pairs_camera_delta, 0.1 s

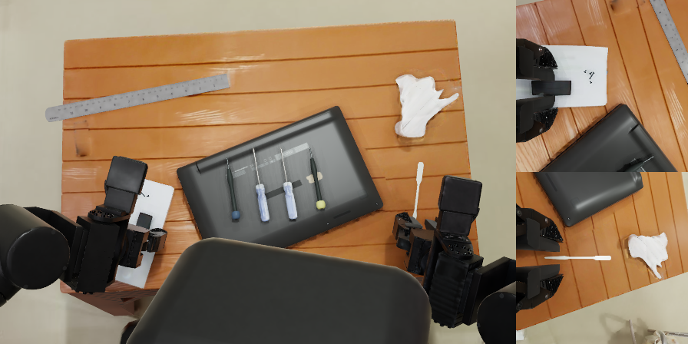R 263 82 1067, 7 -25 96, 99 16 -3, 19. L -195 97 1088, 7 -3 100, 96 26 -6, 22. Camera 1106, 0 -23 -97

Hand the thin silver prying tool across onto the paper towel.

R: position x=-1 y=-1 z=+0 rotation rx=-0.1 ry=+0.0 rz=+0.3 grip=-1 | L: position x=+1 y=+2 z=+7 rotation rx=-0.1 ry=-0.1 rz=-0.2 grip=-22
